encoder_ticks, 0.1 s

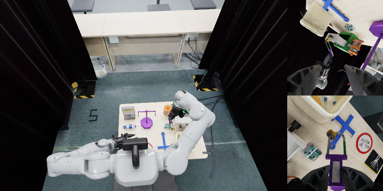R joints 33 -52 -75 -82 -88 -44 -56, 381 -280 226, -28 28 -92, -53 75 39, 21. L joints 68 -14 -12 -122 112 14 19, 251 23 223, 33 -92 -21, 79 39 -48, 41. Camera -155 -43 1414, 56 -1 -83, -5 -100 -2
2428,1461,1193,1117,1043,1545,1414,21,2824,1886,1908,661,3322,2204,2262,41

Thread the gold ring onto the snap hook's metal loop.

2441,1384,1164,1142,907,1605,1367,0,2824,1886,1908,661,3322,2204,2262,42
